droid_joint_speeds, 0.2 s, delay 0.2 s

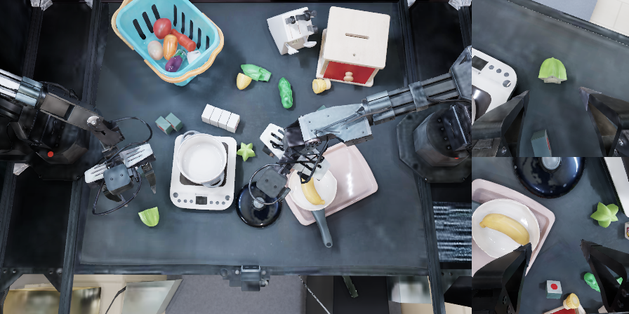R joints 11 8 14 0 62 -43, -78 -78 103, -2 9 -100, 59 81 6, 61. L joints -11 -25 66 -58 37 97, -149 259 74, -58 -28 -76, -44 90 1, 61. Camera -314 27 1000, 27 1 -96, 1 -100 -1

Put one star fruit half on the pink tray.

[-0.10, 0.10, -0.15, -0.01, -0.01, 0.61, 0.01, 0.00, 0.00, 0.00, 0.00, 0.00, 0.00, 0.00]
